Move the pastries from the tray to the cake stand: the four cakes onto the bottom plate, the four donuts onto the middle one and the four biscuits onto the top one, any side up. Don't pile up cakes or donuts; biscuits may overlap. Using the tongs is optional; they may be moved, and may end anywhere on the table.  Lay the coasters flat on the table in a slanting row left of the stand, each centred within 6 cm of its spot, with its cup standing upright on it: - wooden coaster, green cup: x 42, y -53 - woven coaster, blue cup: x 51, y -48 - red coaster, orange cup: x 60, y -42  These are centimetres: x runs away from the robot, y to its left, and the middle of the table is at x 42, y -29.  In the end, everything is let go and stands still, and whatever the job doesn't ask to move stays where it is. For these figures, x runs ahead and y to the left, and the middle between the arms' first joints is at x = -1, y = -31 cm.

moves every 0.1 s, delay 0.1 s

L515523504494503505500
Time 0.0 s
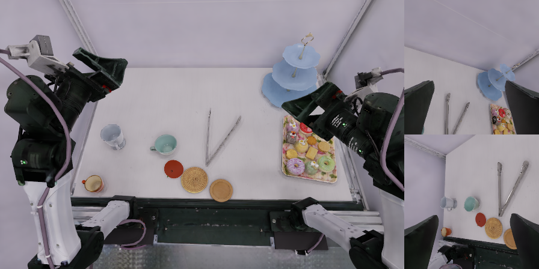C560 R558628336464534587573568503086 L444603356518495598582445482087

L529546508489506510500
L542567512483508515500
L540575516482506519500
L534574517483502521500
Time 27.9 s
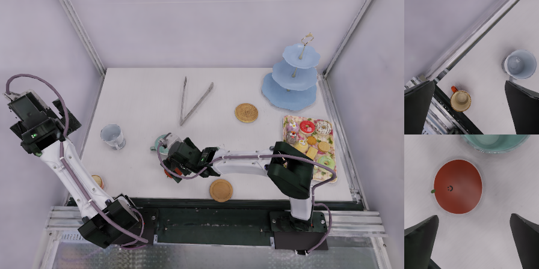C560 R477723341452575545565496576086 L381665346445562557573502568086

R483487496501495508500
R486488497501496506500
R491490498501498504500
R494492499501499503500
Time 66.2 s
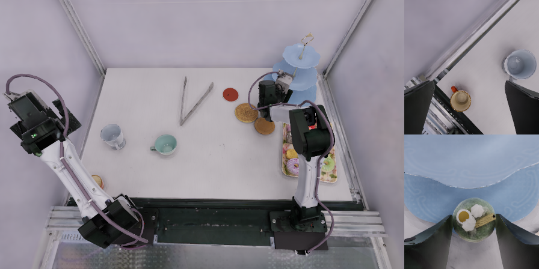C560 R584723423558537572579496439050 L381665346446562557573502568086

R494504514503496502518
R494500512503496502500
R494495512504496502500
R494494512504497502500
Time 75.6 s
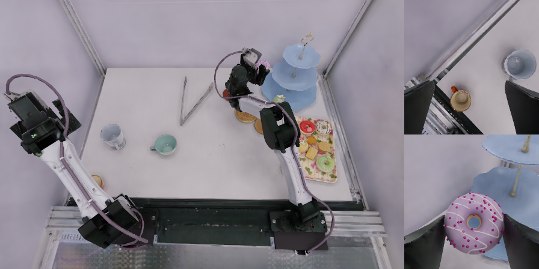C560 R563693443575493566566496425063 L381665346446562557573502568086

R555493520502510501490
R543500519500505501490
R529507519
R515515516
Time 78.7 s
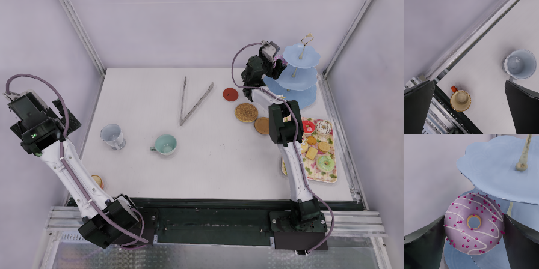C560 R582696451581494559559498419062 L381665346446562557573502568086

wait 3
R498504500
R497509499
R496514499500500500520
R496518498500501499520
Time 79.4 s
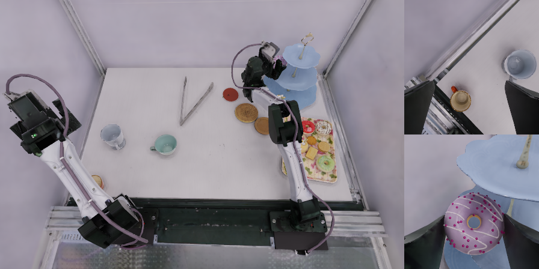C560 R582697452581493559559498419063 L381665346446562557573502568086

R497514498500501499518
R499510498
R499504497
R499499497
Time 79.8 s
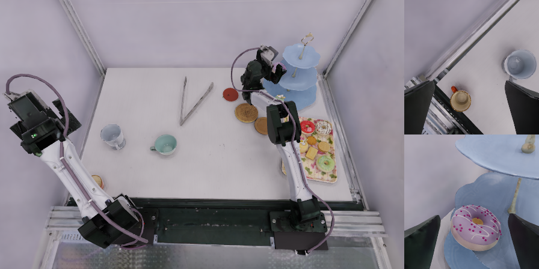C560 R582701452581493559559499419081 L381665346446562557573502568086

R499499497
R499500497
R489497490
R480494483
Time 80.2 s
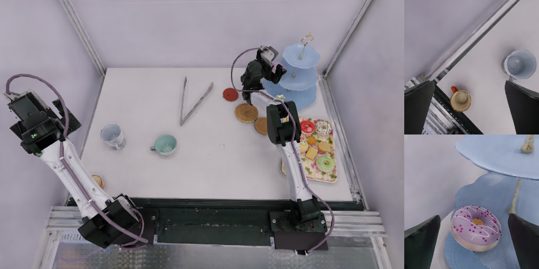C560 R582700452581492558559500419081 L381665346446562557573502568086

R465490473
R453485465
R463476448498503503500
R480469435500505507500
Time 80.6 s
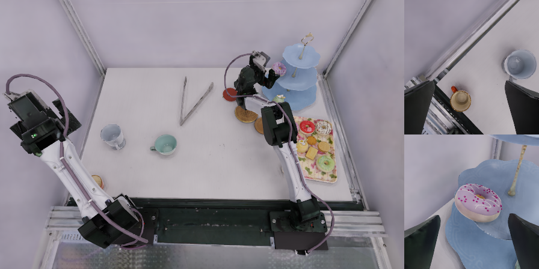C560 R570705446579494561561494421081 L381665346446562557573502568086

R512472424499509511500
R533477424501511514500
R544492424499512514500
R548509423496512513500
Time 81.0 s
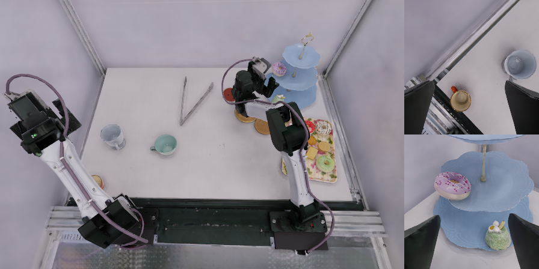C560 R573696425581503559559500419081 L381665346446562557573502568086

R548522421493512512500
R548526418491511511500
R547525416490510511500
R547521415490509511500
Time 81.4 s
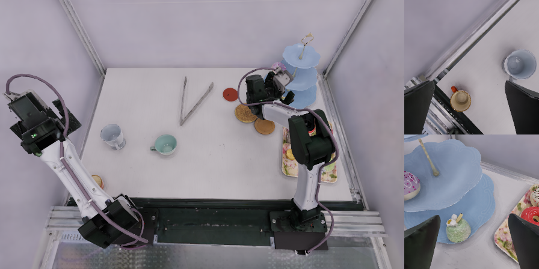C560 R586701405585517550551504414081 L381665346446562557573502568086

R546518416491509511500
R545517416491509510500
R543517418491508510500
R542517419491508510500
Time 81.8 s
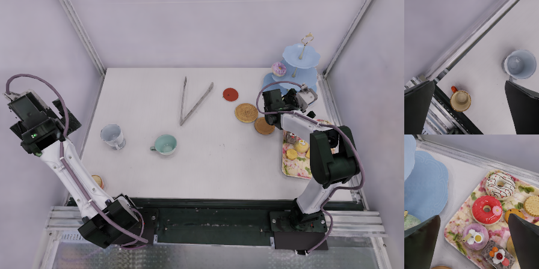C560 R600705383585531542543504410081 L381665346446562557573502568086

R542516420491507510500
R541516422491507510500
R540518422490506510500
R538521424488504510500
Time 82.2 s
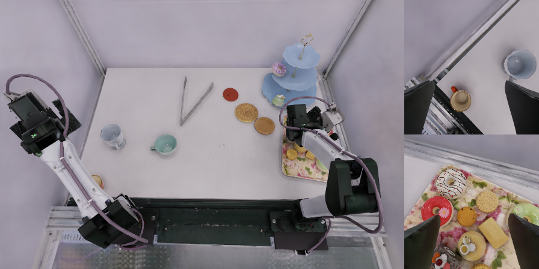C560 R614708361584543533533508406081 L381665346446562557573502568086

R526529442488501507500
R513536462489499504500
R502531483491496501500
R499521492493496500500
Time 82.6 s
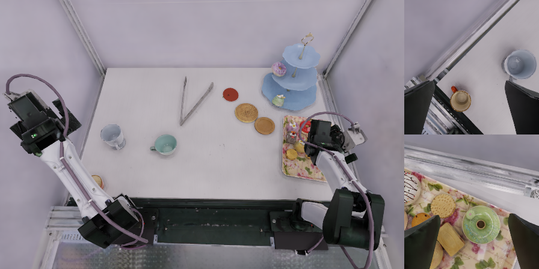C560 R621716347581552526529503404081 L381665346446562557573502568086

R501508494497498498500
R502503495498499498500
R502503492497500497500
R502504491496501497500
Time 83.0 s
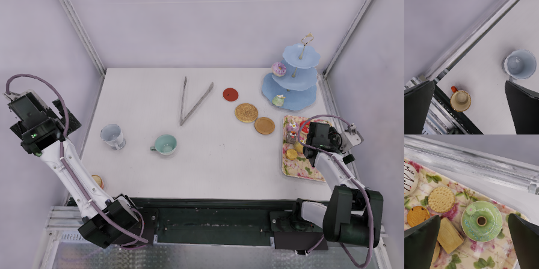C560 R621717349580553529532504405081 L381665346446562557573502568086

R502504490496501497500
R503504490496501497500
R503504489496501497500
R503504490496501497500
R502504490496501497500
R503504490496501497500
R503504490496501497500
R503504490496501497500
R502504490496501497500
R502504490496501497500
R502504490496501497500
R503504490496501497500
R503504490496501497500
R503503490496501497500
R503502491497501497500
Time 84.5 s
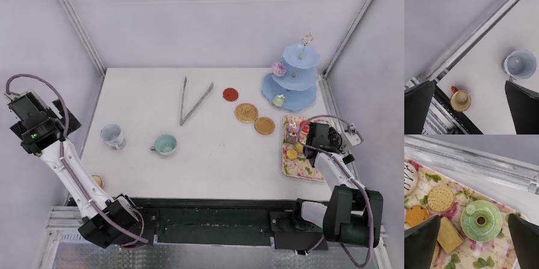C560 R620717348580553529532503405081 L381665346446562557573502568086

R503502491497501497500
R503502491497501497500
R503502492497501497500
R503502492497501497500
R503501493498502497500
R503499494499502497500
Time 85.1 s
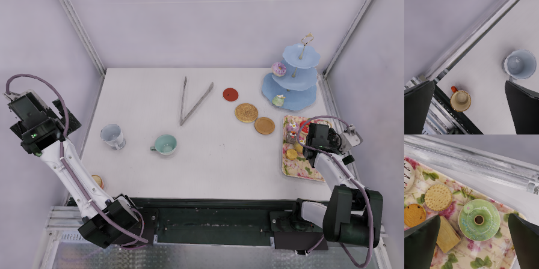C560 R620718348580553528532502405081 L381665346446562557573502568086

R503499494499502497500
R504513493498502497500
R505527492498503496500
R506533492498503496500
R506531494499503495500
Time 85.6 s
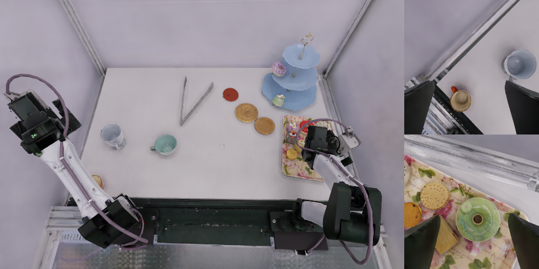C560 R620725346579555526532499405081 L381665346446562557573502568086

R507517500502503495500
R507510502503503495500
R507508501503503495500
R506510499502502495500
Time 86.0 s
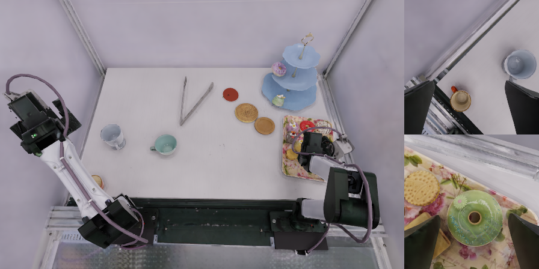C560 R620731347580554527532500405081 L381665346446562557573502568086

R506507496501503495500
R505502496500502496500
R504499495499502497462
R504499494499502497462
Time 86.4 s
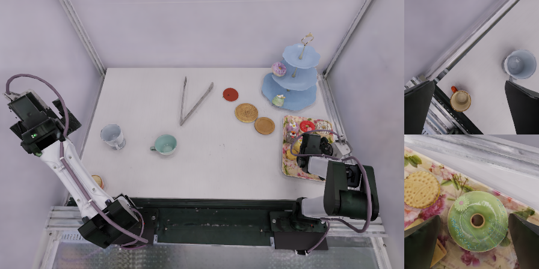C560 R621733347581552528532501405072 L381665346446562557573502568086

R503500494498502497472
R503500494498502497482
R504500494498502497482
R504499493498502497482
R504499493498502497490
R503499493498502497490
R503480494498502497490
R503460494498502498490
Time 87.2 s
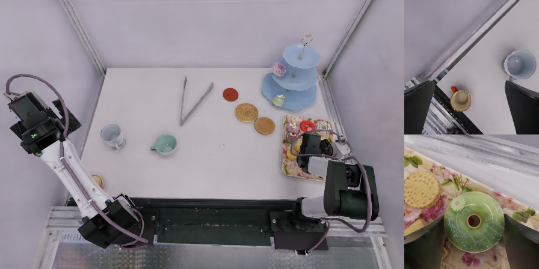C560 R621733347581553528532501405062 L381665346446562557573502568086

R503441495
R503431497
R501437498497497498490
R501446498495493498490
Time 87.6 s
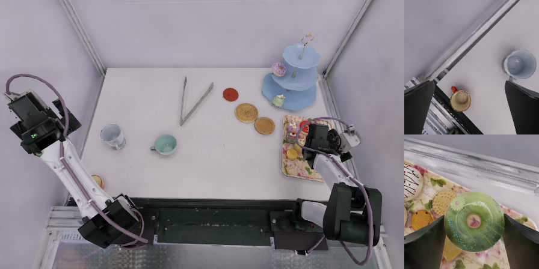C560 R621712351581549532532508406062 L381665346446562557573502568086

R501460514498483495490
R501468532503474493490
R501478548508467491490
R501481559513463490490
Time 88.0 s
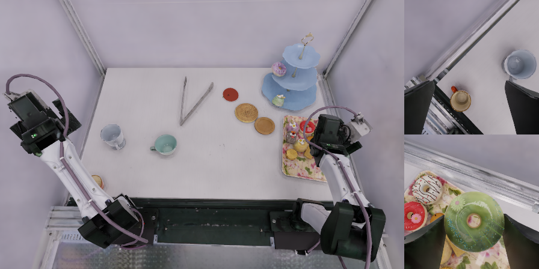C560 R623702356576545546548508412062 L381665346446562557573502568086

R499481565516460489490
R498477571519458488490
R495473574521457487490
R493469573523456486490
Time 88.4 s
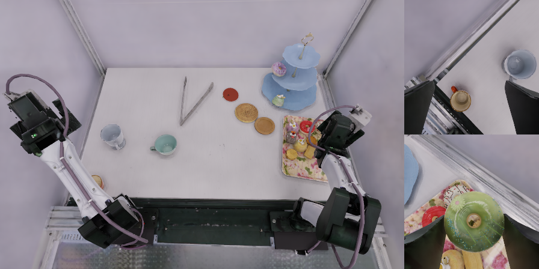C560 R625703371559535573574513434062 L381665346446562557573502568086

R491465572524455486490
R490460571526455486490
R490453572528455485490
R489445572530455484490
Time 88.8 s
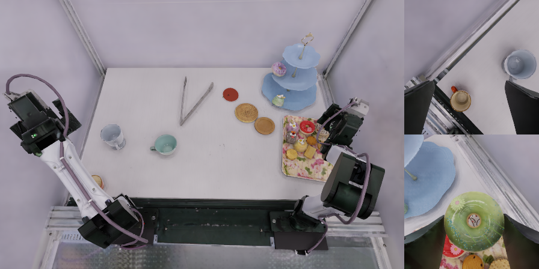C560 R627704389530522593592517466062 L381665346446562557573502568086

R487446568530455484490
R486449563529456484490
R482456562526459485490
R479463561523463487490
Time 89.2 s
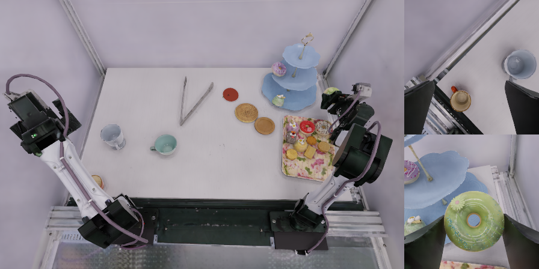C560 R629697410494499600599511506062 L381665346446562557573502568086

R475472557517473490490
R472480553512482493490
R468487548507489496490
R471490545505493498490
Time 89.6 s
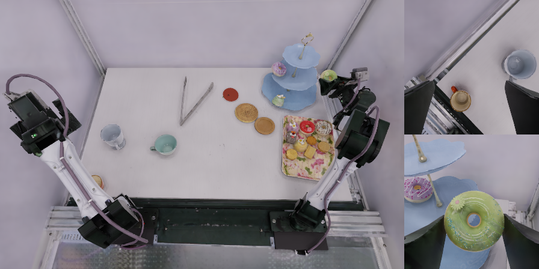C560 R625693428473487595596502527062 L381665346446562557573502568086

R481497537503496499490
R490504531
R496512523
R498515518
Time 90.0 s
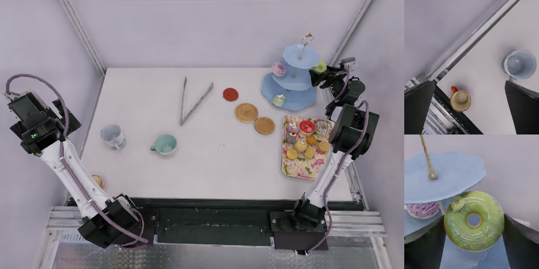C560 R620693437468485594595500532062 L381665346446562557573502568086

R498510512
R498503508
R498495506
R498491505502502499490
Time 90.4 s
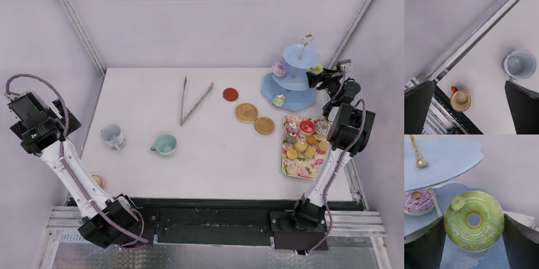C560 R620698439469487594595502532062 L381665346446562557573502568086

R498491505502502499490
R498491505502501499490
R498491505
R498491505
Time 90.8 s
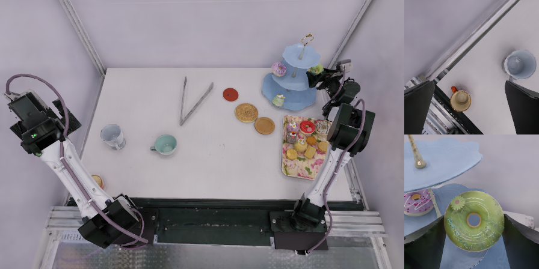C560 R620698439469487594595502531062 L381665346446562557573502568086

R497491505
R497491504
R498492504
R497492504
R497492504
R497492504
R497492504
R497492504
R498492504
R499493503
R500495502
R501497501
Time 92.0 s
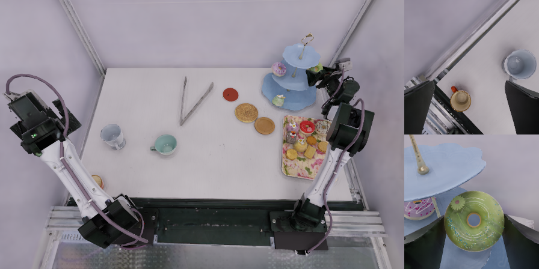C560 R619697440469486594595501531062 L381665346446562557573502568086

R501498501
R501497501
R501497501
R501497500
R501498500
R501498500
R501503500
R501508500
R501513500501501500520
R501518500501501499520
R501516500501501499518
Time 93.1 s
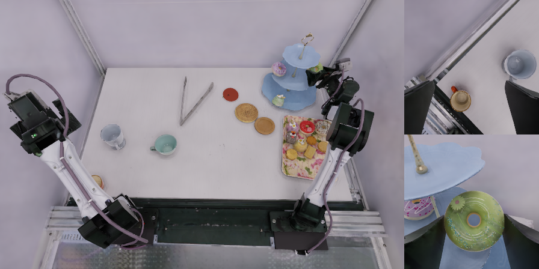C560 R620698441470485594595501531079 L381665346446562557573502568086

R500511499
R499505499
R499503499
R499504499
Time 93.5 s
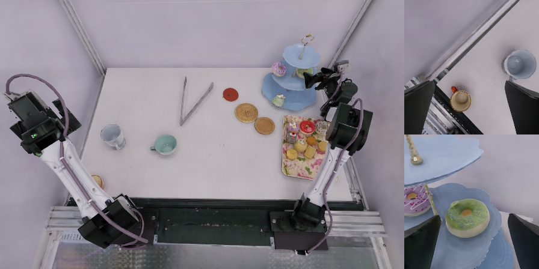C560 R620700441470485594595500531081 L381665346446562557573502568086

R499505498
R503502487
R506498476
R511494458
R515480446
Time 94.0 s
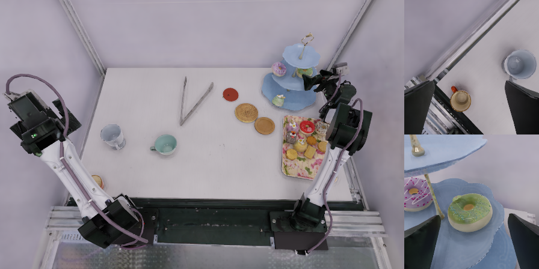C560 R619703437471488595595503530081 L381665346446562557573502568086

R518474436499508502479
R516474434496516505479
R508484441491524509485
R505492452487531511500
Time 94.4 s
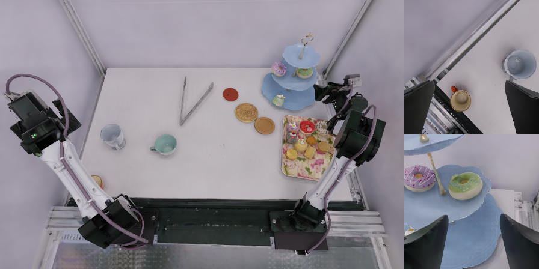C560 R624698417483492598598507518060 L381665346446562557573502568086

R508505458483536514500
R509518459480539516500
R512525457478541517500
R515529454477543518500
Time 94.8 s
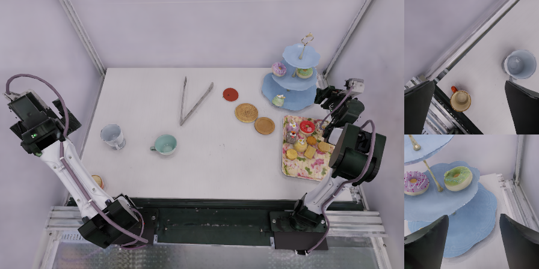C560 R623695407515505599597518485060 L381665346446562557573502568086

R516531451476543518500
R515532447476544519500
R514534444476544519500
R513533443476544519500
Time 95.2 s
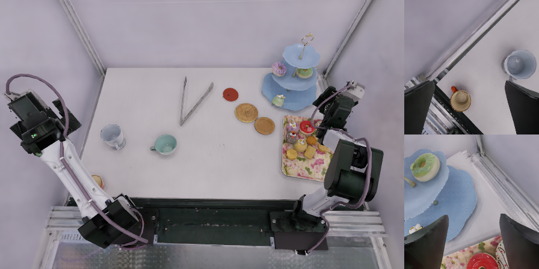C560 R623700396547528584581524447060 L381665346446562557573502568086

R512527444477544517500
R512521444478545516500
R509520441478545516500
R508521438477545516500
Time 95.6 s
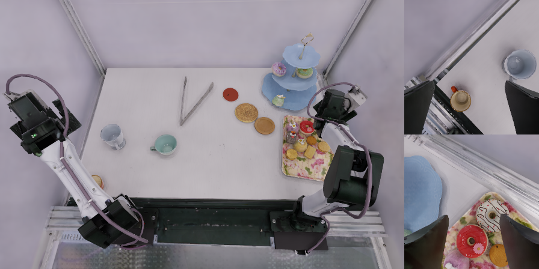C560 R625702386567551555551522417060 L381665346446562557573502568086

R506528435475544516500
R503534432473544516500
R501539439477535512500
R501541449482527508500
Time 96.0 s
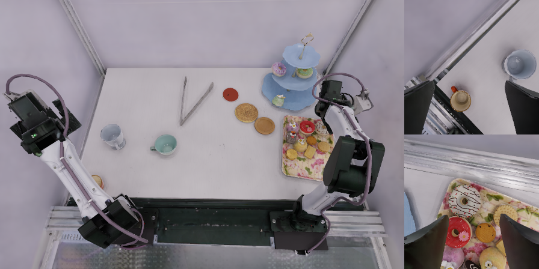C560 R625708376570569518515510402060 L381665346446562557573502568086

R501531460488518504500
R502519472492512501500
R504511478494508499500
R505508480494506498500
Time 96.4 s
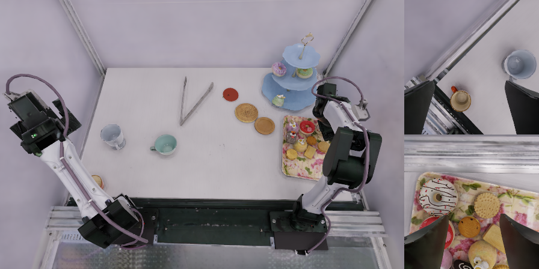C560 R624713371568573507504505400060 L381665346446562557573502568086

R505508482494505498500
R505508482494504498500
R505508482494504498500
R505508482494504499500
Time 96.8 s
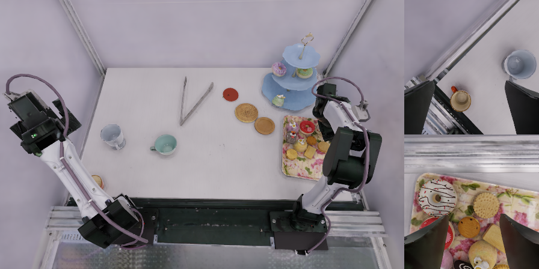C560 R624713371568573506503506400060 L381665346446562557573502568086

R505508482494504499500
R505508482494504499500
R504508483494503499500
R504508483494503499500
R504507484494503499500
R503505487495503498500
R503505488495503498500
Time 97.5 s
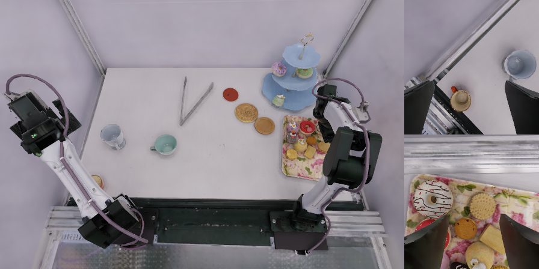C560 R625714369568573504502504400060 L381665346446562557573502568086

R503505488496502498500
R504505489496502499500
R503505489496502499500
R503504490496502499500
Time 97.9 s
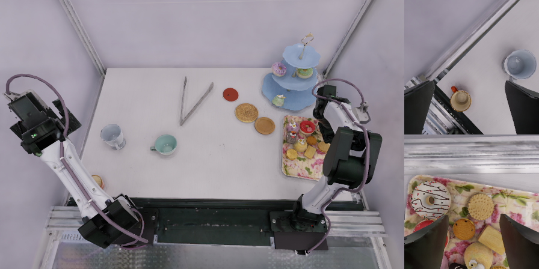C560 R625714369568573504502503400060 L381665346446562557573502568086

R503504490496502499500
R503504490496502499500
R503504490496502499500
R503504491496502499500
R503504491497502499500
R502504493497501499500
R501504494
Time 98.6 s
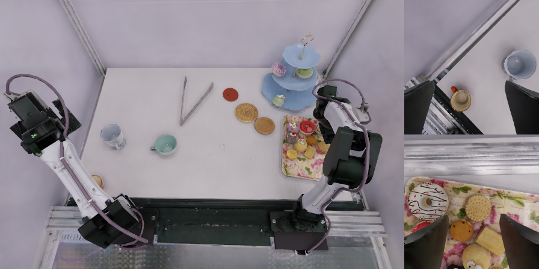C560 R625714368569573502501502400060 L381665346446562557573502568086

R501503495
R501503496
R501516496
R502529496
R502541496499501499500
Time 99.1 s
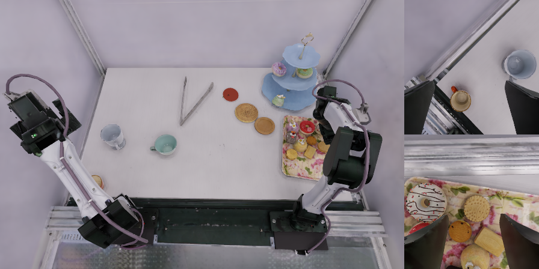C560 R625717366569573501501500400060 L381665346446562557573502568086

R504544500
R504535505503501498500
R504525508504501497500
R503517509504501497500
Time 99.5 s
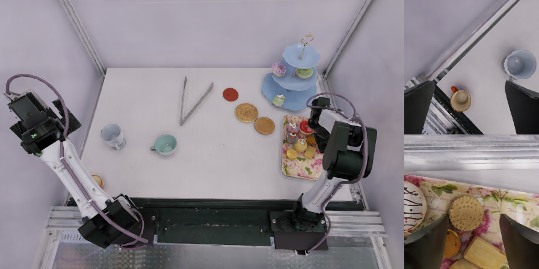C560 R625730364568573498500497400060 L381665346446562557573502568086

R501514507504501497500
R501514504503501498500
R500515502
R499511503
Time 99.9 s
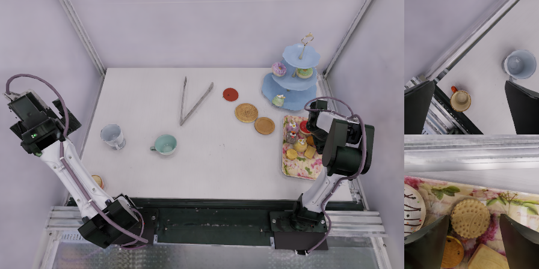C560 R626733365569572499499499400060 L381665346446562557573502568086

R499508502
R498508500
R497508499
R497508499499500501463
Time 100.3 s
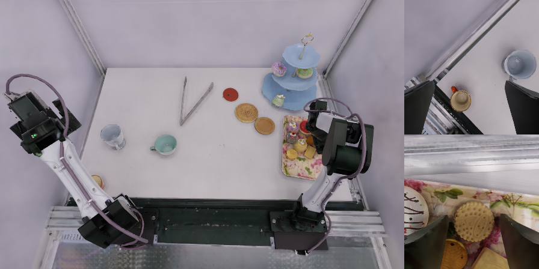C560 R626733366570571499498501400060 L381665346446562557573502568086

R496508499499500501463
R496508499499500501473
R496508499499499501478
R496508499499499501478
